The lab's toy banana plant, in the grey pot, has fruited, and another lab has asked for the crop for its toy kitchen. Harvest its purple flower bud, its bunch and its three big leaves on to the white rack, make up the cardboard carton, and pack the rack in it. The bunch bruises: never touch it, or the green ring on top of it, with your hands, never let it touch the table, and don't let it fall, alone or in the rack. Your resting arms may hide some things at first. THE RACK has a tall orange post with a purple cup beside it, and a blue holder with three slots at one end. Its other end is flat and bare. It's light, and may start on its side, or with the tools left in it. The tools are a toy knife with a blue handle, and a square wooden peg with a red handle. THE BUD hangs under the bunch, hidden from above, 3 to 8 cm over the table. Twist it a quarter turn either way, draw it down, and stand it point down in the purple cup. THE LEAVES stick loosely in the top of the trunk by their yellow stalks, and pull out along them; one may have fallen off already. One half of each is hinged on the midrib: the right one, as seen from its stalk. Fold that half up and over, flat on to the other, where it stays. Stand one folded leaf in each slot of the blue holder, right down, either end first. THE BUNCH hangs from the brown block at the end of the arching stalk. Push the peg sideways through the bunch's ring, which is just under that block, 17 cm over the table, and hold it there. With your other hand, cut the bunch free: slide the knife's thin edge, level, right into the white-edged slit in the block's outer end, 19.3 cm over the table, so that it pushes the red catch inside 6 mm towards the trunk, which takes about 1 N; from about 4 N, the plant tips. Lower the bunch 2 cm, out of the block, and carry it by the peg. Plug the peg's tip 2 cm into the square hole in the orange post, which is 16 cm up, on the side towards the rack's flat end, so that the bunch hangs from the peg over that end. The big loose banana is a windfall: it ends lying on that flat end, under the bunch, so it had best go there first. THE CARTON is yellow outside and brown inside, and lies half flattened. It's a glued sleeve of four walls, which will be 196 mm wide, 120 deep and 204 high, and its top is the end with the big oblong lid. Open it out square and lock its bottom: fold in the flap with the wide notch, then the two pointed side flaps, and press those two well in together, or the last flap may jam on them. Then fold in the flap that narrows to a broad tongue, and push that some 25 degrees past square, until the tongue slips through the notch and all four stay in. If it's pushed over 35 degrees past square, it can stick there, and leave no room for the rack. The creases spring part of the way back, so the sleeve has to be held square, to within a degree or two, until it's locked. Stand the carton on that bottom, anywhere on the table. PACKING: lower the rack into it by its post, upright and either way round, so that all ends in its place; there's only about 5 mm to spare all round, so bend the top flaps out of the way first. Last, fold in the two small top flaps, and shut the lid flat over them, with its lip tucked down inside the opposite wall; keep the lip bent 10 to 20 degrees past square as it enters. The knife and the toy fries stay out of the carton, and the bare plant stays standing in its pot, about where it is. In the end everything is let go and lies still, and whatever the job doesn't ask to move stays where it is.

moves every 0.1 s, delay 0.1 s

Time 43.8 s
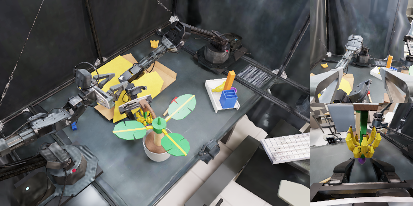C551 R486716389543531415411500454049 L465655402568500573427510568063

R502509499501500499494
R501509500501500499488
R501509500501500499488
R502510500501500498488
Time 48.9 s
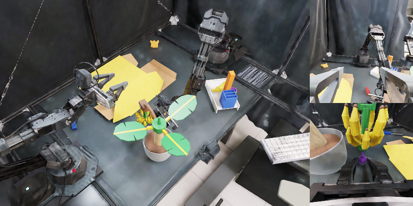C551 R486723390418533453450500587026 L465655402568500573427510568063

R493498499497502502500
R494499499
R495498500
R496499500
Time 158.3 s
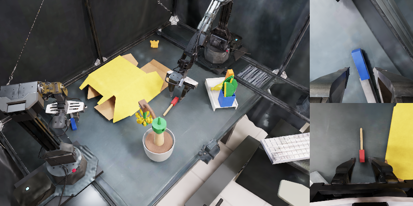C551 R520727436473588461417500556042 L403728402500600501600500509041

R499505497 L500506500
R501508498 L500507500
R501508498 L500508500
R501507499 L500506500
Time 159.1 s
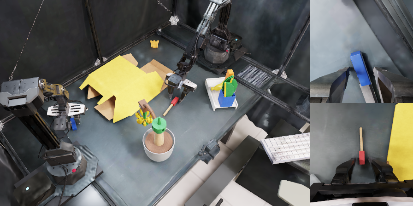C551 R520730435473588460418500557042 L403731403500600501600500509041

R502502500501499500460 L500500499500500499460
R502501500501500500460 L500500499500500500460
R501501500500500500472 L499499500500500500473
R502501500500500500484 L499499500500500500483
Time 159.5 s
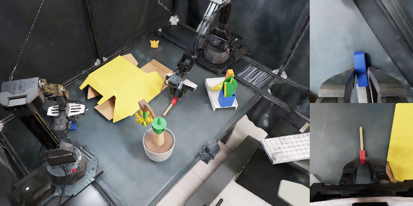C551 R520730435473588461418500557018 L403731402500600501600500509018

R501500499500499500484 L499499501500500500483
R501500500500500500484 L500500500500500500483
hold
hold
hold
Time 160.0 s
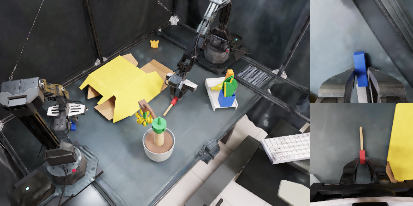C551 R520730435473588461417500556018 L403731402500600501600500509018

hold
R501491500 L500489500
R500480500 L500478500
R499470498 L503469501500502500490
R496464494499500501490 L505466504501503500490
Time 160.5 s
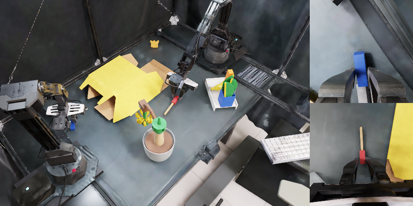C551 R521729437474589462418500557018 L403728401500600500600500509018

R490458484499505500490 L517464506501511500490
R488456476499509499490 L528463506500517499490
R488454469499511499490 L537462506500521499490
R488453466499511500490 L539463505501522499490
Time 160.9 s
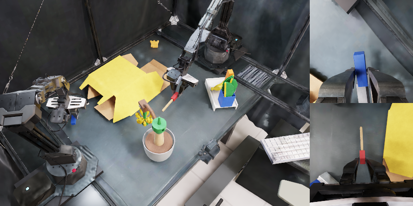C551 R520718433475590466423503564018 L409717401501600498600499496018

R491454464499512501490 L540464503501523499490
R494456463499513502490 L541466502501523499490
R497458463499513503490 L541468500502523499490
R497457464499514504490 L541469500502523499490
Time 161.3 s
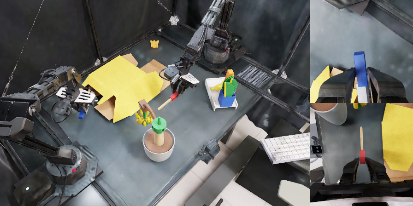C551 R518705421470591471436504577018 L421706401501600497595498470018

R497457466499515506490 L540472500502522499490
R497457468499515507490 L540474499502521499490
R497466476499510506490 L530480500502516498490
R496477486499504505490 L531481500502516499490
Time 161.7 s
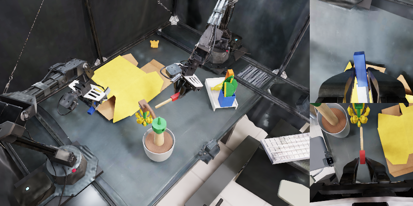C551 R519694411462590478451500587018 L434699400501600498585498447018

R494486494499502503490 L534480500503517499490
R494489496 L530483499502515499490
R495489496 L531484497502515499490
R495489496 L530484497502514500490
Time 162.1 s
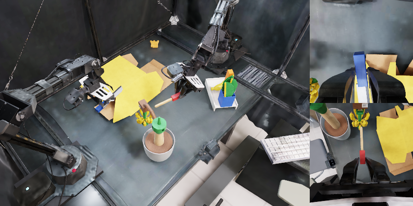C551 R519692410460589480453499588018 L443694399502600499574498433018

R495489496498500502490 L531484496502515500490
R496491498 L521488498501510499490
R497494499 L517488499501508499490
R499497499 L516489498501507500490
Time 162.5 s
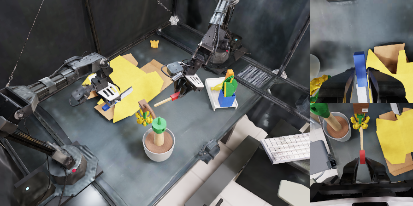C551 R518690409458588479454499589018 L451690397502600499564498423018

L517489497501508500490
L516490498501507500490
L513491499501506500490
L512491499501506499490
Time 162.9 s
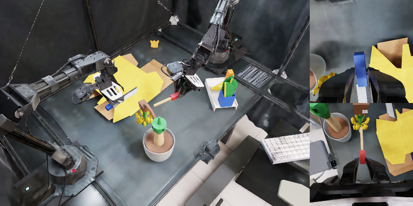C551 R518690408458588479454499589018 L455688396501600499558498419018

L511492499501505499490
L511492499501505499490
L511492499501505499490
L509493499501504500490
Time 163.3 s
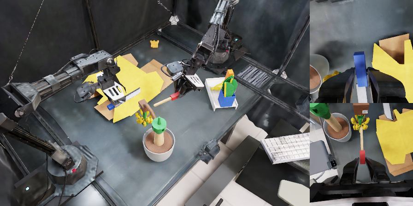C551 R518690408458588479454499589018 L457687395501600499554499416018

L507494501
L506495501
L504496501
L504496502
